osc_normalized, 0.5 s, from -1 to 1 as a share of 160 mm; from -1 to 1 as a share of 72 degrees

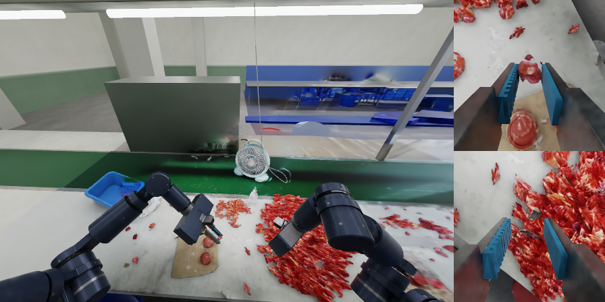R 426 -183 118, 18 15 -97, 63 -78 0, 30. L 465 31 79, -23 -65 -72, -96 29 5, 21. Base. Camera 143 -3 669, 85 0 -53, 0 -100 0

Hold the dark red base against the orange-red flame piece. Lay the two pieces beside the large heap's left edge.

[-0.027, -0.192, 0.031, 0.011, -0.022, -0.005, 0.36, 0.224, -0.572, -0.176, 0.168, -0.046, 0.282, 0.62, 0.000, -0.001, -0.004]
